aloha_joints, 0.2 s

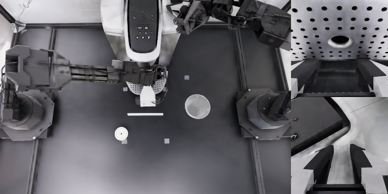R joints -34 -14 23 -5 18 4, 259 -83 324, 50 74 -44, 83 -56 1, 21. L joints 10 35 -4 34 58 80, 186 -7 33, 47 0 -88, -3 100 -2, 40. Camera -150 -6 785, 28 1 -96, 0 -100 -1
[0.169, 0.619, -0.072, 0.588, 1.011, 1.403, 0.66, -0.593, -0.251, 0.398, -0.079, 0.312, 0.069, 0.35]

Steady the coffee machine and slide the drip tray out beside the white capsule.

[0.131, 0.619, -0.065, 0.535, 1.021, 1.418, 0.66, -0.592, -0.246, 0.401, -0.082, 0.338, 0.077, 0.37]
